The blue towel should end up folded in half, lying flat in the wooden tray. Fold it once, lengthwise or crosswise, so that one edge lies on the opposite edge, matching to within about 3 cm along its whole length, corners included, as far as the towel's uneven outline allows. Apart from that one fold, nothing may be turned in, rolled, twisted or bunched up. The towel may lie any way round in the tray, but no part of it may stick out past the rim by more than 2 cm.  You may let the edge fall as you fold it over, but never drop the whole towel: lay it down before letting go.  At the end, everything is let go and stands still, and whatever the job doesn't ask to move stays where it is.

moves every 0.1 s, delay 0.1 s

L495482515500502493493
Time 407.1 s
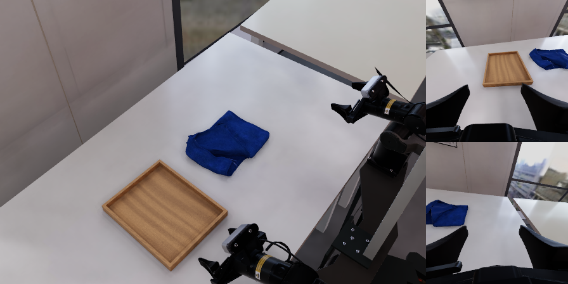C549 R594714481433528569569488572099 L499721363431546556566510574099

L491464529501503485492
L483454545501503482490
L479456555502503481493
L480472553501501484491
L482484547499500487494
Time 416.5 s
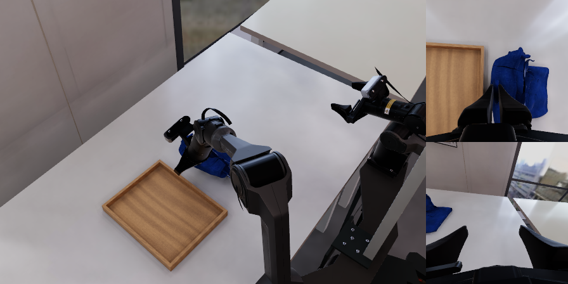C549 R594714481433528569569488572099 L483734435477593530565491575009

L474440461498498512491
L473449464497499512491
L472456466496499513491
L476463475497499512491
L474468476496499513491
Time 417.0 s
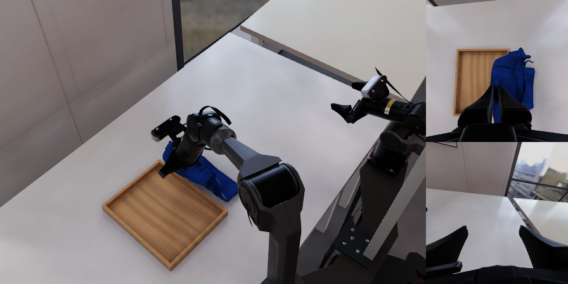C549 R594714481433528569569488572099 L474721418466593518565509575009

L471470475495500514491
L474472479496500513491
L473475480496500513491
L474477482496500513491
L475478483496500513491
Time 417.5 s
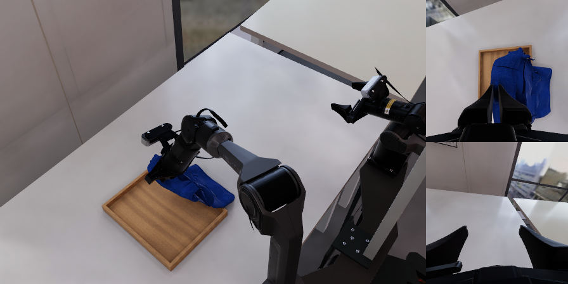C549 R594714481433528569569488572099 L465719407455589504564528572009

L481478489499500511491
L484479492500499510491
L485481494501499509491
L485481494502499509491
L486482496502499508491
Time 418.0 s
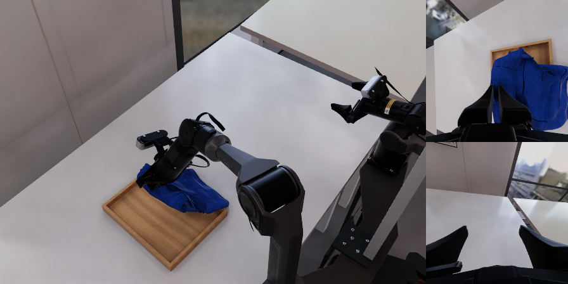C549 R594714481433528569569488572099 L459719400447585495562542566009

L487483497503499508491
L488482498503498507491
L488483498503498507491
L488484499503499507491
L490484501504499506491
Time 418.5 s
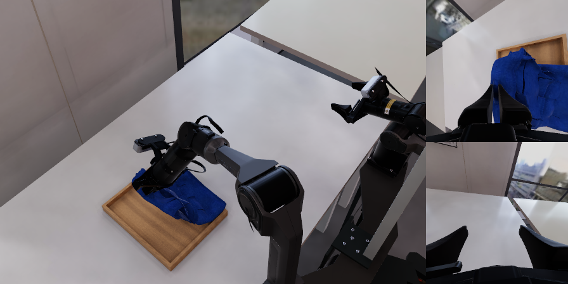C549 R594714481433528569569488572099 L457718397444582492560548564009

L492484503505499505491
L494484505506498505491
L494484506506499505491
L495484506506499504491
L495483506507499504491
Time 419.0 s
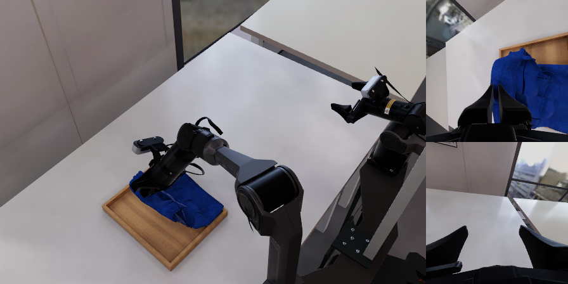C549 R594714481433528569569488572099 L456719396442581490559550563009

L496484506506499504491
L496486505505499503491
L497489505504500502491
L498493503
L499497501
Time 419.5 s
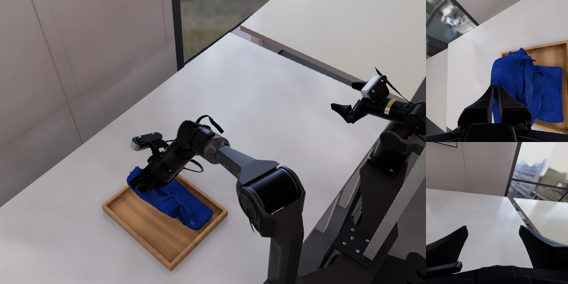C549 R594714481433528569569488572099 L455715397440580493557549566009

hold
hold
hold
hold
L512501510499501501491
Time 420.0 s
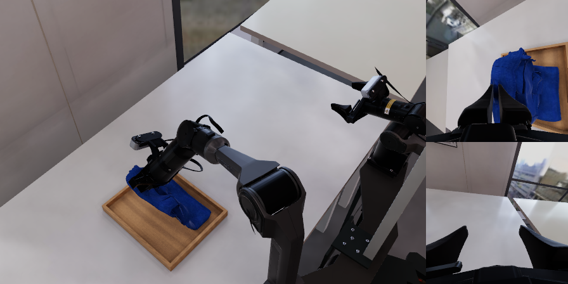C549 R594714481433528569569488572099 L454715397440580493557549566009

L523503519
L531505525498501501491
L532508526497501502491
L530515525496501501491
L528519525496500501491
